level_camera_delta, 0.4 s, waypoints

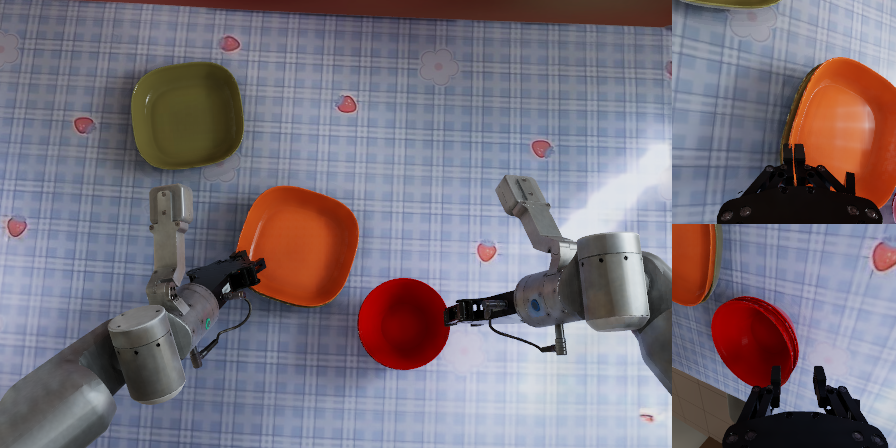R 154 1086 132, -41 91 -2, 91 42 4, 30. L -121 1130 210, 26 81 53, 94 -34 6, 2. Camera 1178, 0 98 22, 100 0 0

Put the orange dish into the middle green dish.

R500500500500500500501 L500493496500500500515
